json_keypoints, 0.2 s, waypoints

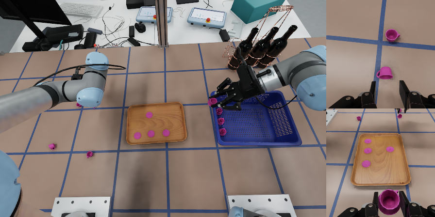R 478 -204 182, -4 73 -68, 100 5 0, 35. L 574 379 58, -5 47 -88, 99 11 0, 39. Camera 225 -13 697, 41 3 -91, -2 -100 -5
{"right": {"points": [482.6, -292.0, 264.2, 450.3, -205.7, 182.6, 505.1, -202.8, 182.3]}, "left": {"points": [580.1, 322.7, 163.7, 603.4, 382.2, 58.0, 545.0, 375.7, 57.8]}}

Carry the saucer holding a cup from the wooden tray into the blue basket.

{"right": {"points": [455.6, -316.6, 295.6, 429.7, -229.1, 214.5, 474.8, -227.5, 214.3]}, "left": {"points": [580.0, 322.7, 163.7, 603.3, 382.3, 58.0, 545.0, 375.8, 57.7]}}
